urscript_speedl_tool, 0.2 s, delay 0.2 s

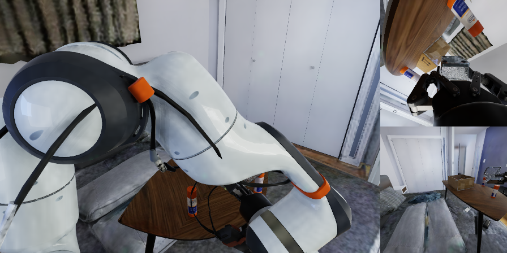R 103 454 564, -34 1 94, -63 -75 -22, 78. Camera 570, -1 45 89, 100 2 0

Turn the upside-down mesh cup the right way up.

speedl(in_tool([0.086, -0.030, 0.003, 0.01, 0.00, -0.75]), a=5)
rq_move(145)
